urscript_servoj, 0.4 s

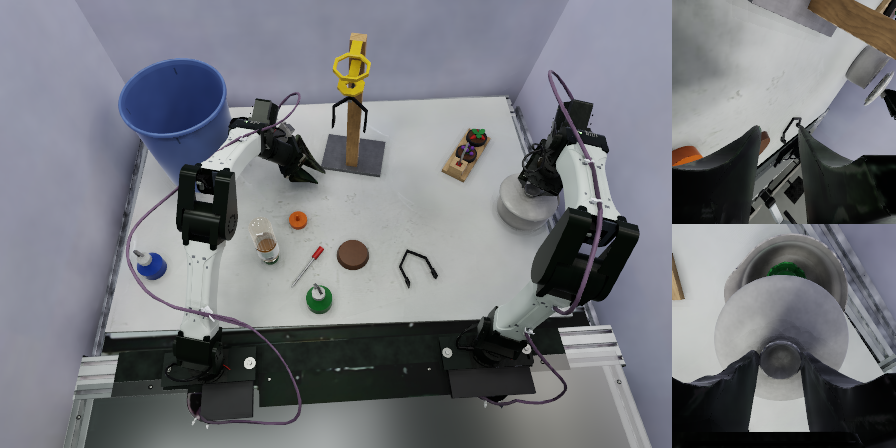R joints -21 96 80 -48 9 15, 344 -458 150, 35 -30 -89, -63 -78 1, 38. L joints -15 138 113 -43 43 -42, 458 55 75, 10 -72 -69, 29 -64 71, 32. Camera -158 35 957, 47 -2 -88, -5 -100 0
servoj([-0.3706, 1.6748, 1.4037, -0.8448, 0.1525, 0.2689]) # right
rq_move(148) # right
servoj([-0.2624, 2.4012, 1.9646, -0.7538, 0.7543, -0.7328]) # left
rq_move(165) # left

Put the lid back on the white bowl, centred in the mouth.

servoj([-0.4266, 1.6463, 1.3687, -0.7901, 0.1083, 0.1993]) # right
rq_move(255) # right
rq_move(167) # left
